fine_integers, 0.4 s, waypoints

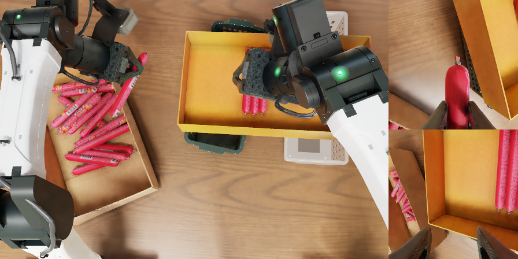R 368 -34 254, 27 49 -83, -6 -85 -52, 39. L 415 179 196, 12 -50 -86, -39 -82 43, 17. Camera 144 -3 875, 21 9 -97, 2 -100 -9
36825,-3420,25385,-25848,1696,-3305,3898,41461,17886,19570,25885,-4808,2903,1664

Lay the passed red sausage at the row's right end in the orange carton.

36158,-2034,27009,-24278,1843,-2934,3754,41938,11686,21332,24045,-2024,2134,944
